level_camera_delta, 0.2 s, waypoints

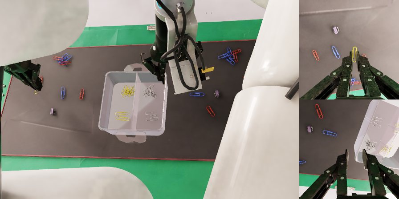R -90 779 427, -15 99 2, -96 -14 -23, 27. L -410 811 452, 4 100 -1, -95 4 31, 7. Camera 865, -15 89 43, 99 17 0

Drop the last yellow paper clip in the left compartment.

R516502498500501498501 L531491498500500497493
